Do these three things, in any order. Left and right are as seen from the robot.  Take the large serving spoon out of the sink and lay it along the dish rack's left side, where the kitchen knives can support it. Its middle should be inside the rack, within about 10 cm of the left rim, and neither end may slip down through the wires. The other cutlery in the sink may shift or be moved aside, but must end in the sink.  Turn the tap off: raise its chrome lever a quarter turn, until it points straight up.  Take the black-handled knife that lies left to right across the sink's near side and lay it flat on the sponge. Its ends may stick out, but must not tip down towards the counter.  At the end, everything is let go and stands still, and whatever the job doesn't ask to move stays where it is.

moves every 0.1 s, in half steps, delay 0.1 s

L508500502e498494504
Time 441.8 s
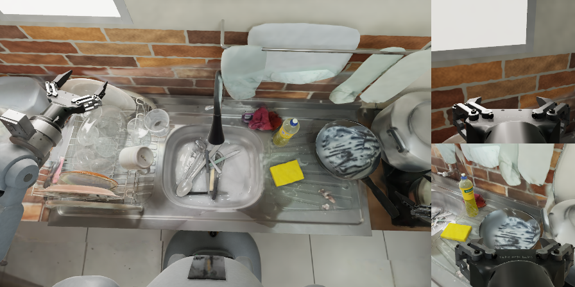C573 R641695280464560572589499546102e618666154 L416657347529528592595501469102e354660201

L532502507500506502500e493478518
L565510513500512504500e490456536
L593522516498514502500e488434552
L615536515496516504500e491418570
L636550510492520504500e500406586
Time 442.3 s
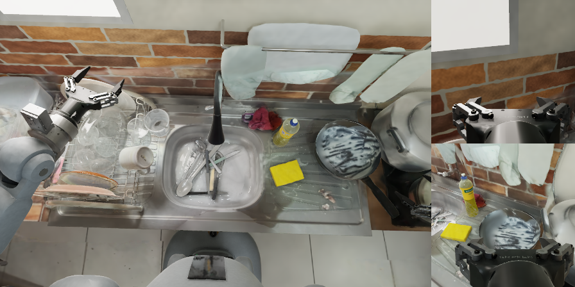C573 R641695280464560572589499546102e618666154 L430659350535528589593502463102e353651209

L644566502490520504500e512400601
L642582494488518503500e525394611
L633604482484514505500e541394616
L619616471482512505500e557404619
L604626461480508507500e571412617
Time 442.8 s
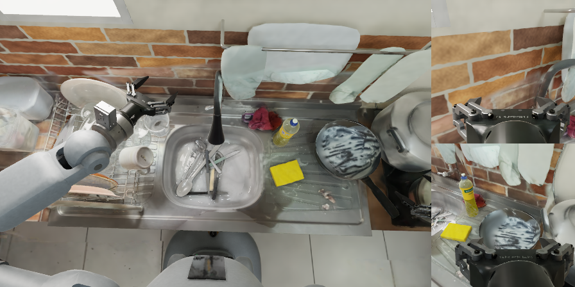C573 R641695280464560572589499546102e618666154 L465678349547537580586500449102e359626235

L580628456482504509500e583424612
L562622453484502509500e590438602
L542616454483500511500e590452590
L528598457485498511500e585464576
L514578463490498510500e573476559
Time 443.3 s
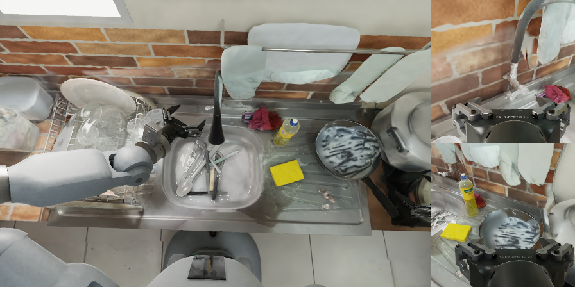C573 R641695280464560572589499546102e618666154 L483707339545552572585498448102e379609261

L505560472494498508500e556484543
L501538482496498506500e535492526
L500516492e514496511
hold
hold
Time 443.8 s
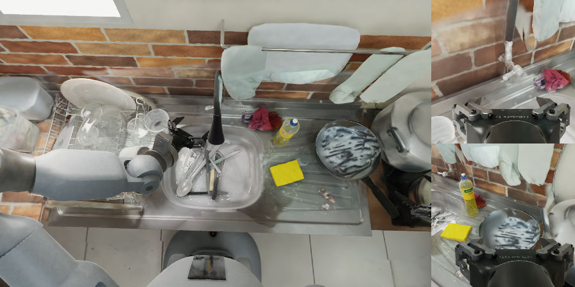C573 R641695280464560572589499546102e618666154 L484717335542557571586500449102e390606270

hold
hold
L507510512500500500485
L513520525500500500485
L518524535500500500469
L520524539502498500477
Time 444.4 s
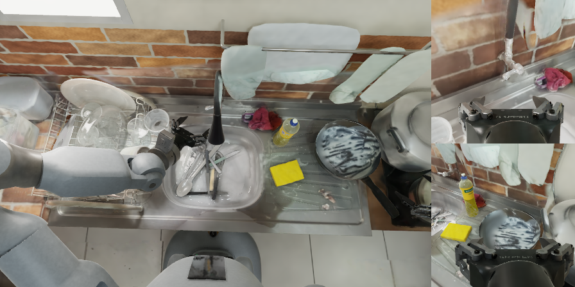C573 R641695280464560572589499546102e618666154 L485720337542558570586500449086e393607273

L522524543502498500466
L522526543500500500477
L522526543500500498467
L520526543502498500477
L520526541502498500467
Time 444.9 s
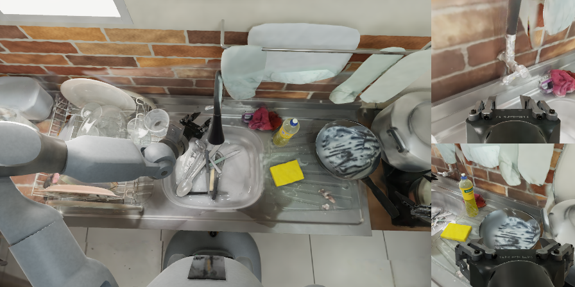C573 R641695280464560572589499546102e618666154 L491728347541558571587500450033e400613280

L522524543502498500477
L515500533500500500482
L511472523500504498493
L505448516502506498500
L500446508502506500500
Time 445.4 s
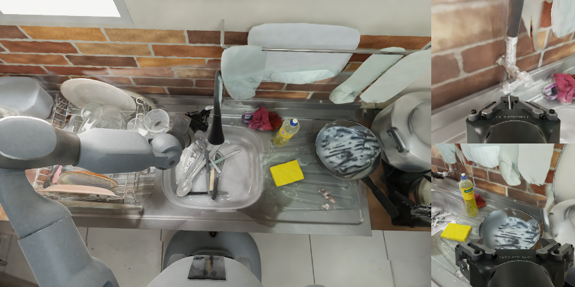C573 R641695280464560572589499546102e618666154 L494728353542558570586499449004e404615282

L508444504502510500500
L514448503500512498500
L520456503500512498500
L526460505502512500500
L530468505502512500500
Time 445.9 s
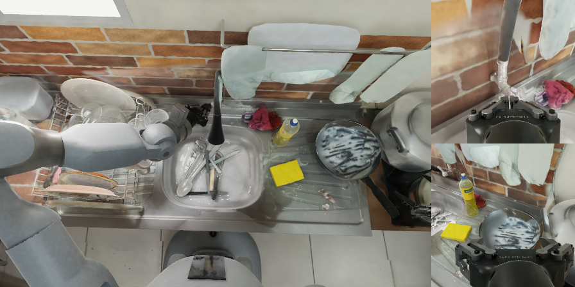C573 R641695280464560572589499546102e618666154 L498717353549558565580499440004e400608278

L532472505502510498500
L520484503502506498500
L508490502
L504496500
L504496500
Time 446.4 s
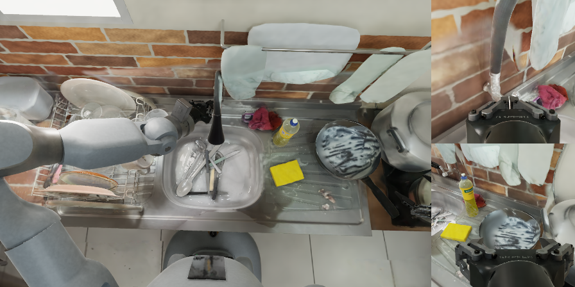C573 R641695280464560572589499546102e618666154 L501714354552557563577499437003e401607277

L504496500
L504496500
L504496500
L502496500
L502496500
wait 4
L486500489
L473500479
L454522458494496506500
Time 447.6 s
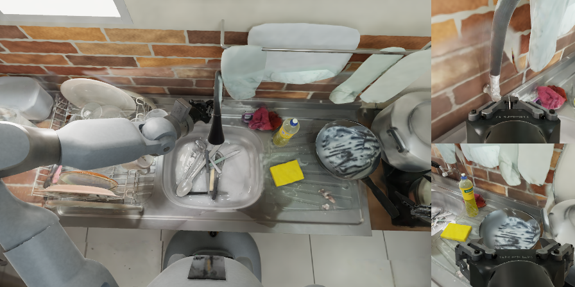C573 R641695280464560572589499546102e618666154 L501713353553556563577499436003e400606276

L442542443488494509500
L439562425479492515500
L436576417475488519500
L442580411475490519500
L442584409475490519500
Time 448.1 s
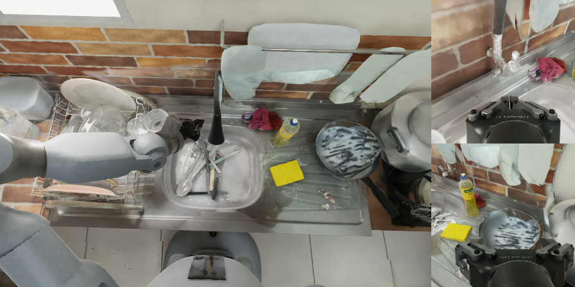C573 R641695280464560572589499546102e618666154 L487727334541572556581499441003e396605273

L450588414477492519506
L458596412477496517506
L466602414479500517511
L470606419481502515508
L477606423481504513514
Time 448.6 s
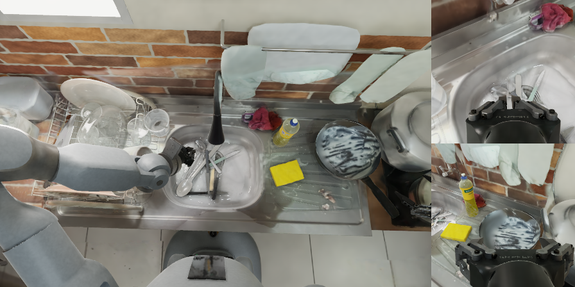C573 R641695280464560572589499546102e618666154 L479747315530585544582500443012e399609278

L479608429483504513510
L485592443487504511512
L484580449489502512508
L485556469494502508507
L487540477494500506500
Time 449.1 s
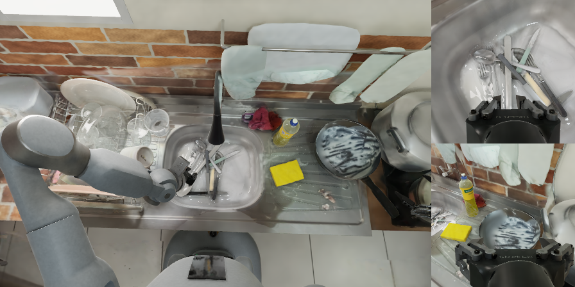C573 R641695280464560572589499546102e618666154 L477770298524592531580499440030e408622286

L488520493
L490510498
L492504502
L492504502
L492504502
L492504502
L494504500
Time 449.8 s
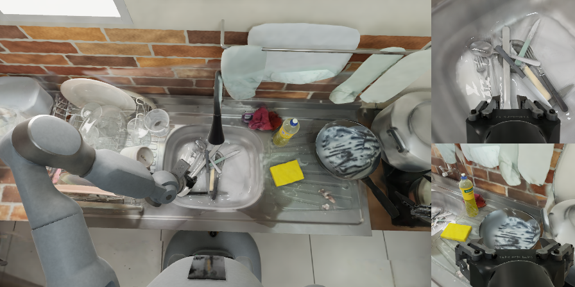C573 R641695280464560572589499546102e618666154 L476772298523593530580499440031e409624288

L494502500
L496502500
hold
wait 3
L504514504
L508530508
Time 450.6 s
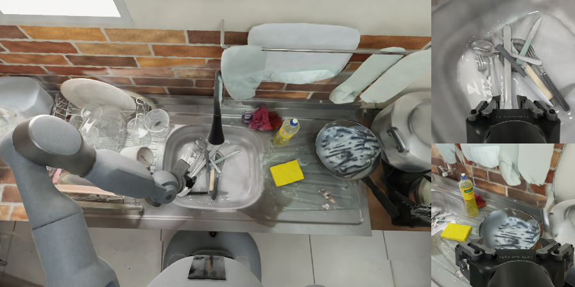C573 R641695280464560572589499546102e618666154 L475773298522593530580500440031e410626288

L511538513
L515538517
L515534517
L513528513
L510514508502502498468
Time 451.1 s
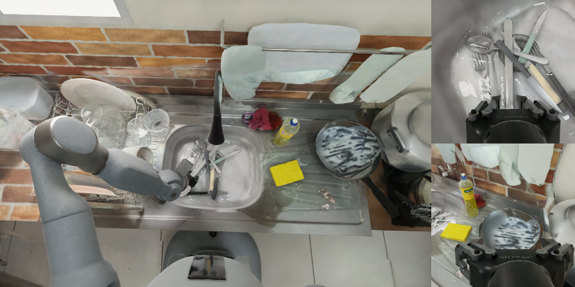C573 R641695280464560572589499546102e618666154 L477783300522593530580500440031e413632291

L508504504502502498468
L504498502500500500479
L502500500500500500485
L502498500500500500485
L502498502500500500485
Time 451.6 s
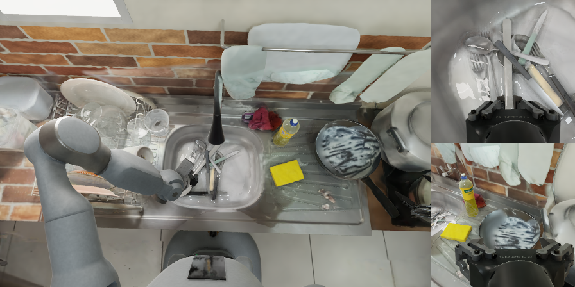C573 R641695280464560572589499546102e618666154 L478783301522593530580500440016e414634291

hold
hold
hold
hold
hold
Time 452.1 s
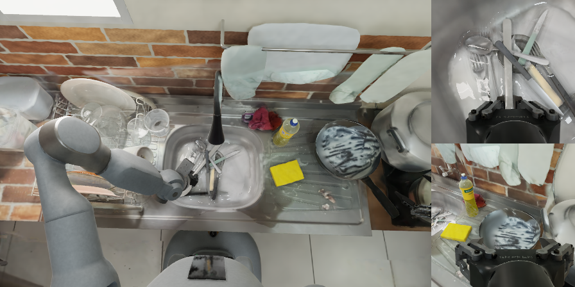C573 R641695280464560572589499546102e618666154 L478783301522593530580500440016e414633291

L500486498494500504490
L498474496488500509490
L500462498483502513490
L500460496481502513490
L498458498483500513490
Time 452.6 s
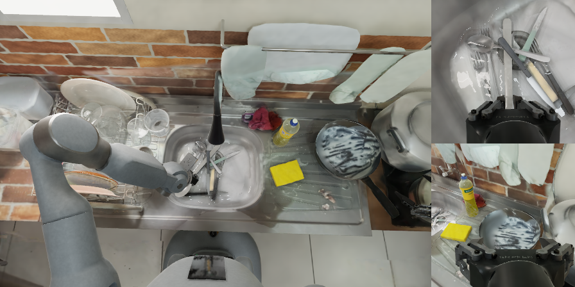C573 R641695280464560572589499546102e618666154 L477778299515597520580500440016e416627290

L494458494483500513490
L492458490483500513490
L488456489483500513490
L487452487487502511490e495468488
L489448487492500508490e487464485
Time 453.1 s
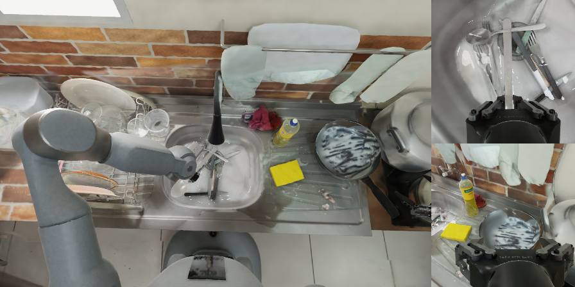C573 R641695280464560572589499546102e618666154 L474766296501600503580501439016e419616288

L491456486494500502490
L491466488
L492484490
L496496492
L498502496
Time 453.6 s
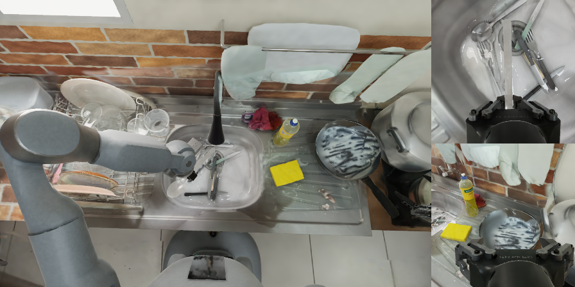C573 R641695280464560572589499546102e618666154 L472758294501600501579500439016e416610285

L496502498
L496500498
L498500498
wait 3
L498482502504498500490
L496464506506498496490
L495432514512496491490
L493410518517494487490
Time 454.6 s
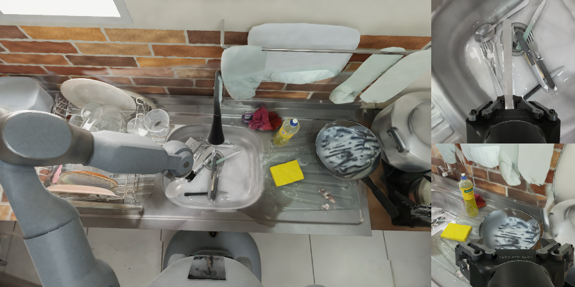C573 R641695280464560572589499546102e618666154 L471752295503600505581500441016e411604280

L493386520521494485490e436418419
L491376520523496485490e434416403
L493370520521498485490
L495370520519498485490
L497368524519498487490
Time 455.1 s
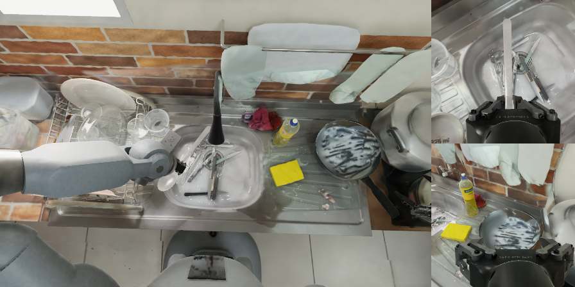C573 R641695280464560572589499546102e618666154 L469720301515596523583500445016e395588258

L499370524517500489490e463450390
L491370526517500489490e471456389
L479370531516498491490
L451384526514494491490
L427396527514490491490e462496376
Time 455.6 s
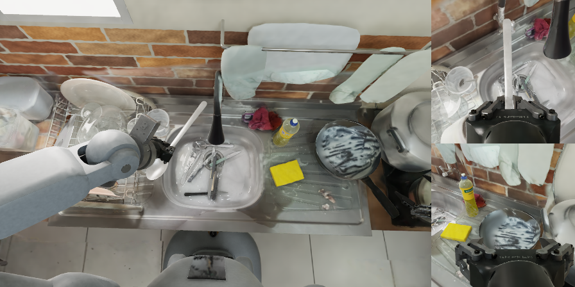C573 R641695280464560572589499546102e618666154 L465692306523591535584500445016e384580232

L399428519510486492490e508462366
L377450515506484498490
L366478508500482500490
L366488508500482500490e525480427
L364496506500482500490e523486441
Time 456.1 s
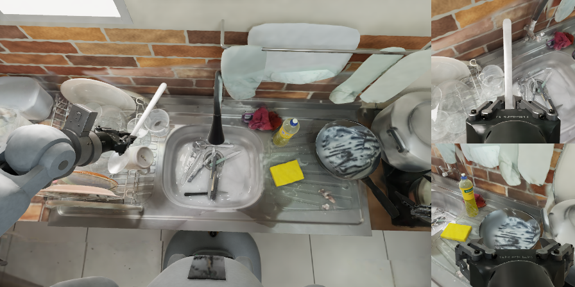C573 R641695280464560572589499546102e618666154 L438679309522588542589499455016e383576205

L364494506500482500490
L364496506500482500490
L366494506500482500490e515492479
L366494504500482500490e528480491
L360494506500482502490
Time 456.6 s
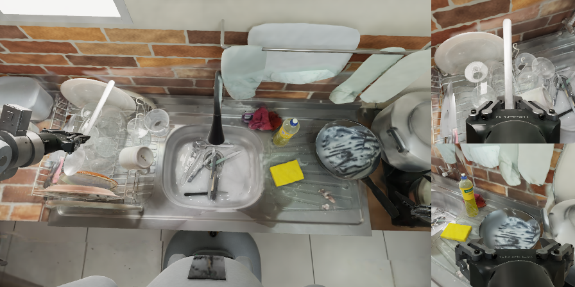C573 R641695280464560572589499546102e618666154 L404679309515589543595499468016e385575195

L362500506498484500490
L364500506500484500490e519482529
L364514506500482502490e526474549
L364532502496482504490
L392568501494486502490
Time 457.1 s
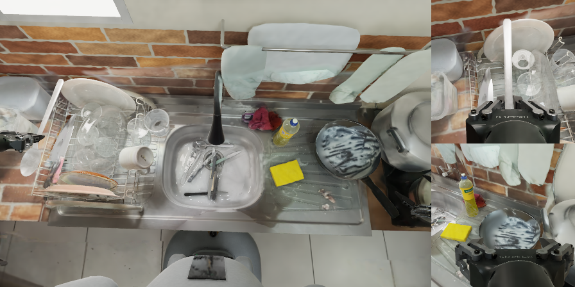C573 R641695280464560572589499546102e618666154 L371681310508590543598500482016e388573201

L414592504494490502490e482512583
L456616500492496502490e490512594
L480626495490498504490
L502614498490500500490
L510596500492500500490
